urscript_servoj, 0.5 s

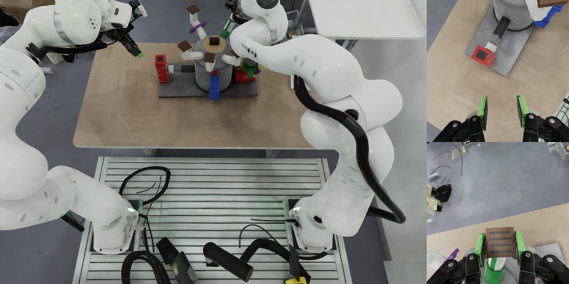R joints 63 17 -41 -100 -2 158 43, 722 -86 299, 72 14 -68, -9 -95 -29, 38. L joints -27 -22 16 -123 -8 119 50, 504 287 302, 23 -28 -93, -83 -55 -3, 41. Camera -192 25 1009, 43 -2 -91, 0 -100 2
servoj([1.1023, 0.2973, -0.7080, -1.7387, -0.0379, 2.7576, 0.7516]) # right
rq_move(135) # right
servoj([-0.4665, -0.3824, 0.2727, -2.1458, -0.1420, 2.0707, 0.8696]) # left
rq_move(127) # left

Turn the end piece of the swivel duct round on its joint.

servoj([1.1961, 0.4497, -0.8202, -1.5024, -0.1490, 2.4209, 1.0233]) # right
rq_move(255) # right
rq_move(128) # left
